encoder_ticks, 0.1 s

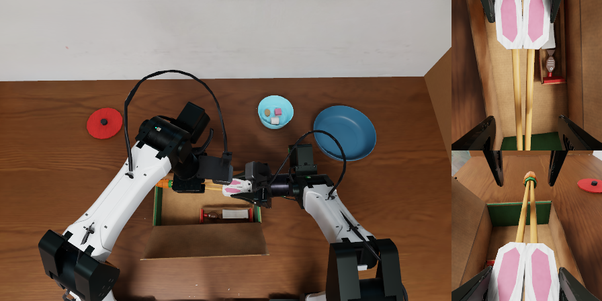R joints 5 96 52 -22 -70 -63, 307 -72 148, 8 95 -31, 100 -9 -2, 45. L joints -32 111 108 -82 15 63, 310 19 190, -4 -25 -97, -100 9 2, 45. Camera 78 -32 896, 41 -2 -91, -2 -100 1
2100,3135,2637,1798,1252,1328,45,1686,3308,3275,1116,2213,2765,45

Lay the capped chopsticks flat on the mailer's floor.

2100,3135,2637,1798,1252,1328,35,1678,3313,3280,1129,2239,2753,46
